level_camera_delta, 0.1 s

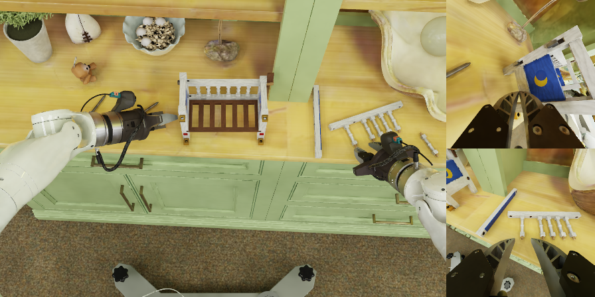R 336 999 436, -24 68 69, 94 0 33, 27. L -120 995 511, 75 52 41, 63 -74 -23, 0. Camera 1048, 0 92 40, 100 0 0

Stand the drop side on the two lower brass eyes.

R496515507500500500501 L500500500
